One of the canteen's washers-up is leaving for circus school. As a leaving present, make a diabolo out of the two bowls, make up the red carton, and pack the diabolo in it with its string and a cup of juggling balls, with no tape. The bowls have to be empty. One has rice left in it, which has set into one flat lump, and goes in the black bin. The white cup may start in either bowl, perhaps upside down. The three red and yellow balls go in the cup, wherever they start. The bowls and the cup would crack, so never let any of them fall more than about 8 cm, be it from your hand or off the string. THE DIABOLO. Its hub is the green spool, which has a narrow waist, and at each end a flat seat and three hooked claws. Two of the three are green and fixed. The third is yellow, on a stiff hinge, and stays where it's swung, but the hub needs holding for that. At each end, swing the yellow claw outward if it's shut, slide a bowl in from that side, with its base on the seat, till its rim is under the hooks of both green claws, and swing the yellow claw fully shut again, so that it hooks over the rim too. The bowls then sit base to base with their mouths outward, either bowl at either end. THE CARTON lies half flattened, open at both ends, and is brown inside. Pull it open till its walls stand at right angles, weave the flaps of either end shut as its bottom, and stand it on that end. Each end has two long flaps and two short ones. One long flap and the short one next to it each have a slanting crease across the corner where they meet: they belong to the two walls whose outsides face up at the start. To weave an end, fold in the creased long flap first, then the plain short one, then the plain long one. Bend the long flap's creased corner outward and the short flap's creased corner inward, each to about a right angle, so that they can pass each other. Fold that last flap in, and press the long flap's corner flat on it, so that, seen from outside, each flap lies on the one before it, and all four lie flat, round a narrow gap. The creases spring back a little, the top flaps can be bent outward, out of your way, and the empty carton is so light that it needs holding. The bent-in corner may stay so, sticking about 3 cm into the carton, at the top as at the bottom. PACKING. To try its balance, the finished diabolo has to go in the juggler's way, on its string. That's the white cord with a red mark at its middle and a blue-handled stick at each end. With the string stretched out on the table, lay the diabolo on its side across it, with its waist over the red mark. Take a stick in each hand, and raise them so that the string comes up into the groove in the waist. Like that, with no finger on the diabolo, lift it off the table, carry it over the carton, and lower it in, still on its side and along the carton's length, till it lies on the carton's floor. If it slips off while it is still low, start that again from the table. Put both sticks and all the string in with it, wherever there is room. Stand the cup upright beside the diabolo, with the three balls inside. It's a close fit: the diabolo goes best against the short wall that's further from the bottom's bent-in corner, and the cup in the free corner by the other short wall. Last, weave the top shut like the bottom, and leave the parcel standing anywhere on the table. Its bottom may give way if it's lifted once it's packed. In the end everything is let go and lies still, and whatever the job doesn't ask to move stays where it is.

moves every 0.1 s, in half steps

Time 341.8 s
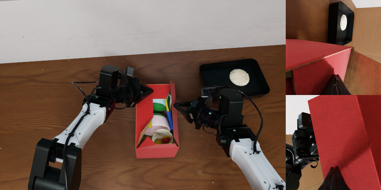C561 R522678337424540551529591471000 L510688359582542539539409516000

R455560508474524472500 L494544475487500507500
R467574509473528470500 L496544476487500507500
R481586510476524474500 L496544476489500507500
R489598509478520478500 L496542476490500505500
R499584506481516484500 L496544476487500507500
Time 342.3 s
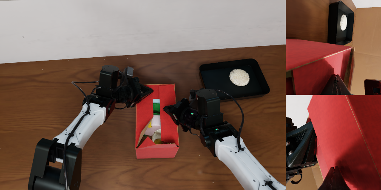C561 R515686338435555552538583460000 L510688359582542539539409516000

R504566502485512489500 L494546475487500507500
R504554498487510491500 L496544476487500507500
R502552496487508493500 L496544476487500507500
R507518487487518493500 L469514465487500507500
R514482479486530495500 L441482457489500507500
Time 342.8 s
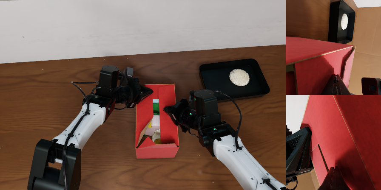C561 R516687337439558553538581455000 L509688357581545538541411519000

R519446471488538495500 L420454453492500505500
R520412476498540498500 L405428460
R519418469502534500500 L412422452508496505500
R520444458502526500500 L427422438511496507500
R518472453498518500500 L444434433509496509500
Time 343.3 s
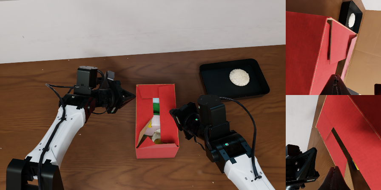C561 R519671329448559562530581449000 L494680348577552537544415529000

R517490445496512498500 L446450431507494513500
R517502437492510497500 L438466430505490516500
R516512433490508497500 L436474432502488518500
R516518431490506495500 L444476427502488518500
R516522429490506495500 L455478420502486518500
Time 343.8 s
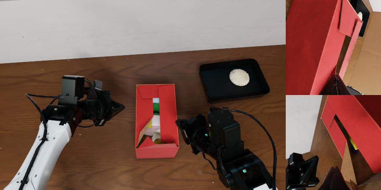C561 R522663316449557564528582450000 L485675334569561539550421535000

R516522435490506495500 L463484419500486518500
R502532436490506495500 L475488418500486518500
R485546437488506495500 L487496413496486518500
R481558440486508495500 L498504411495486516500
R481564446486512495500 L500504410493484515500
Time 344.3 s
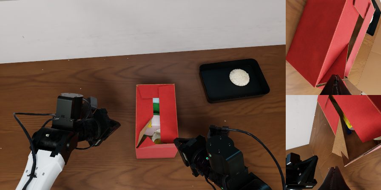C561 R519662301446556563529582451000 L483673318559569542556427540000

R482566452489514493500 L495506415493484515500
R487566461489516493500 L495506423493484513500
R496558476489518493500 L491508443495484512500
R504564494491518491500 L489510465495488508500
R509568507493516491500 L488512481498490504500
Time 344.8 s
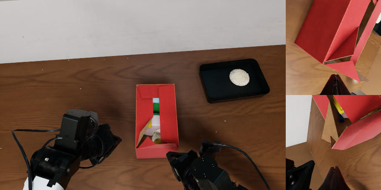C561 R514666294446557562528581449000 L484672307553573543558432545000

R509572511493512491500 L487514485498494504500
R507564509493508491500 L491510485
R507560507493508491500 L493506485
R506558504493506491500 L493506485
R506560504493506491500 L493506485
